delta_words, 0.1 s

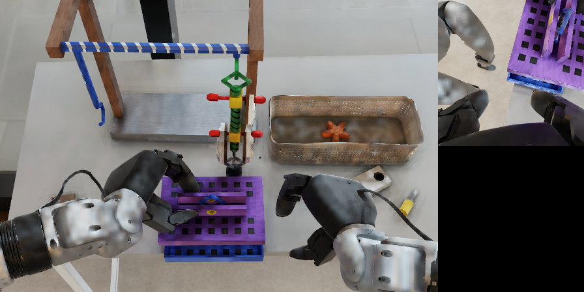R 82 619 270, -56 83 -10, -25 -5 97, 47, tips -23 70 126, -21 125 118, -53 60 57. L -54 605 307, 64 77 -2, 2 1 100, 25, tips 2 66 127, 2 99 131, 42 40 58. Camera 702, -2 83 55, 100 2 0

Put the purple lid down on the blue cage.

R right 0 open 6t500500500m500500500 L right 1 down 14 away 1 tipaway 0 close 25
